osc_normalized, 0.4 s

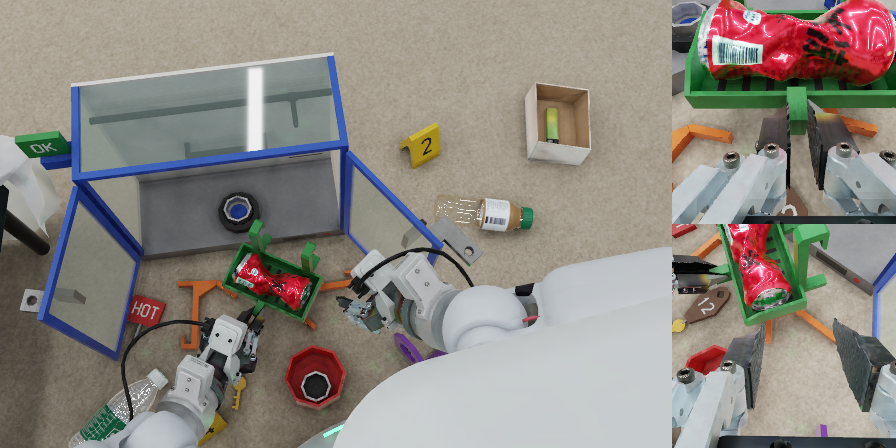R 352 -20 197, 48 39 -78, 54 -84 -8, 44. L 383 121 92, 65 -53 -55, -63 -78 0, 12. Camera 103 66 1172, 34 -9 -94, -25 -97 0

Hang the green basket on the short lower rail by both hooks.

[-0.267, -0.233, -0.257, 0.425, 0.212, -0.657, -0.67, 0.476, 0.046, 0.038, 0.025, 0.034, 0.576, 1.00]
